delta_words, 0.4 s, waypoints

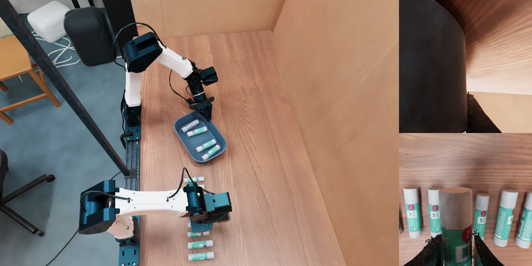R 3 939 193, 9 100 0, 17 -1 -99, 22. L 35 976 637, 35 66 -67, 82 13 56, 4. Camera 1034, -1 87 50, 100 1 0

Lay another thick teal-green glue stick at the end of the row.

R right 7 down 13 near 135 tipaway 1 cw 3 close 5 L left 3 down 4 near 1 tipleft 1 close 4
